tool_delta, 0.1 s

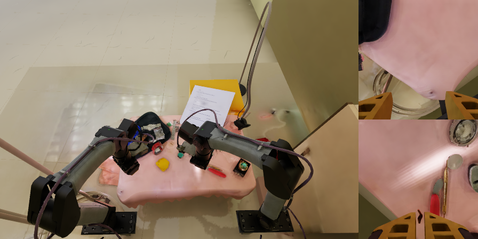R 83 803 327, 1 100 -1, 49 0 87, 3. L -222 792 314, 0 100 0, 72 0 -70, 45. Camera 894, -1 82 57, 100 1 0

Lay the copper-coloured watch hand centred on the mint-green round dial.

R456526484500501497497 L500500500500500500501
